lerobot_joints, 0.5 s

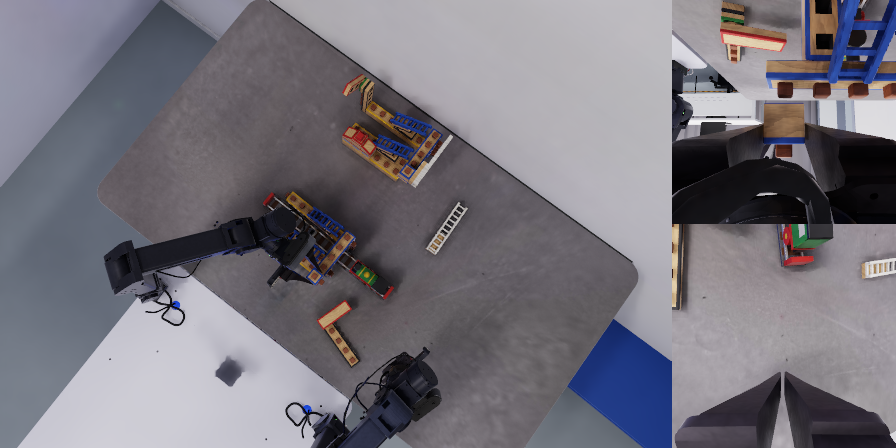R joints -11 68 64 -62 -7 88, 272 -329 183, 40 6 -92, 91 -13 39, 3. L joints -34 99 72 -21 47 40, 296 -34 187, -2 -87 -50, 100 -2 -1, 31. Camera 296 -116 1526, 10 9 -99, 61 -79 -1
{"right_j1.pos": -11.0, "right_j2.pos": 68.3, "right_j3.pos": 63.9, "right_j4.pos": -61.6, "right_j5.pos": -6.7, "right_j6.pos": 88.4, "right_grip.pos": 3, "left_j1.pos": -34.3, "left_j2.pos": 98.6, "left_j3.pos": 72.1, "left_j4.pos": -21.3, "left_j5.pos": 47.1, "left_j6.pos": 40.0, "left_grip.pos": 35}

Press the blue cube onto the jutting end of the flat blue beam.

{"right_j1.pos": -11.0, "right_j2.pos": 68.2, "right_j3.pos": 63.9, "right_j4.pos": -61.6, "right_j5.pos": -6.7, "right_j6.pos": 88.4, "right_grip.pos": 2, "left_j1.pos": -34.3, "left_j2.pos": 99.1, "left_j3.pos": 70.5, "left_j4.pos": -19.2, "left_j5.pos": 47.1, "left_j6.pos": 40.1, "left_grip.pos": 0}
